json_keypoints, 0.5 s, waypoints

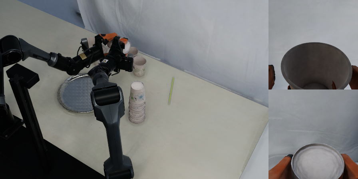R 449 -29 280, 99 11 -11, -11 -2 -99, 56. L 447 19 274, 91 -41 10, -10 3 99, 90. Camera -496 -666 1215, 59 36 -72, 53 -85 0
{"right": {"points": [330.5, -43.0, 293.3, 453.1, -28.8, 317.8, 444.9, -30.1, 242.7]}, "left": {"points": [337.9, 68.8, 261.8, 441.0, 20.8, 328.6, 452.1, 18.0, 219.7]}}

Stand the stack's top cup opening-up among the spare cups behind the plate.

{"right": {"points": [331.0, -43.1, 291.8, 453.4, -29.3, 312.4, 445.7, -30.6, 244.1]}, "left": {"points": [348.7, 65.6, 267.0, 452.6, 16.3, 320.0, 461.0, 14.0, 239.5]}}
